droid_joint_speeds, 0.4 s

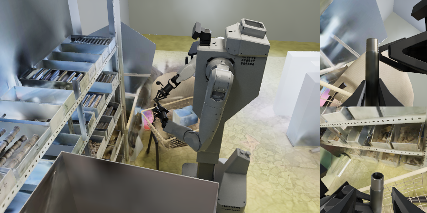R joints 24 -74 21 117 -79 -4 0, 418 -284 367, 65 53 -54, 35 -85 -39, 45. L joints 8 10 -59 -73 60 -19 34, 403 -261 321, 41 -87 28, -75 -15 64, 16. Camera 140 1575 1577, 11 -82 -56, -99 -14 0

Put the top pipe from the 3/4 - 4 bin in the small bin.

[-0.09, 0.12, 0.04, -0.05, 0.00, -0.08, -0.03, 0.48, 0.00, 0.00, 0.00, 0.00, 0.00, 0.00, 0.00, 0.90]
